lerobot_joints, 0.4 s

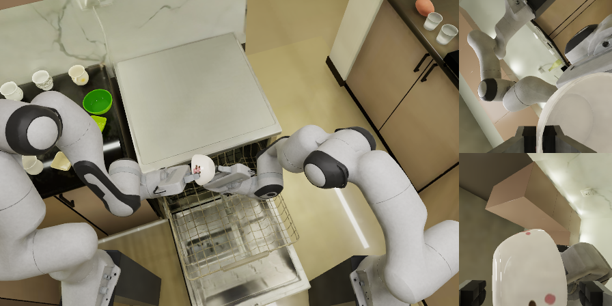R joints 35 68 12 -102 128 62 -44, 321 86 101, -3 74 68, -1 68 -74, 78. L joints 15 28 -37 -157 -119 94 2, 283 129 169, 18 -97 18, 65 -2 -76, 5. Camera -155 1 1207, 45 2 -89, 3 -100 -1
{"right_j1.pos": 35.0, "right_j2.pos": 67.6, "right_j3.pos": 12.0, "right_j4.pos": -102.5, "right_j5.pos": 127.5, "right_j6.pos": 62.3, "right_j7.pos": -43.7, "right_grip.pos": 100, "left_j1.pos": 14.8, "left_j2.pos": 27.6, "left_j3.pos": -37.5, "left_j4.pos": -157.1, "left_j5.pos": -119.1, "left_j6.pos": 94.1, "left_j7.pos": 2.5, "left_grip.pos": 6}

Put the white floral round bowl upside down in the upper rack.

{"right_j1.pos": 35.3, "right_j2.pos": 65.8, "right_j3.pos": 11.6, "right_j4.pos": -104.1, "right_j5.pos": 127.8, "right_j6.pos": 63.7, "right_j7.pos": -42.4, "right_grip.pos": 100, "left_j1.pos": 14.8, "left_j2.pos": 27.6, "left_j3.pos": -37.5, "left_j4.pos": -157.1, "left_j5.pos": -119.1, "left_j6.pos": 94.1, "left_j7.pos": 2.5, "left_grip.pos": 0}
